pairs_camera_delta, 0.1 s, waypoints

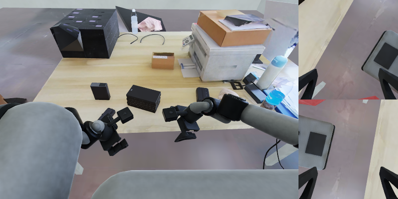R 97 120 588, -49 63 60, -23 -76 61, 89. L -112 141 566, 36 36 86, 55 67 -51, 89. Base. Camera 621, 0 -70 -72

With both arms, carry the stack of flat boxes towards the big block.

R: position x=+0 y=+0 z=+0 rotation rx=-0.1 ry=+0.0 rz=+0.2 | L: position x=+0 y=+0 z=+0 | base forward=+20 left=+1 turn_left=+0.1
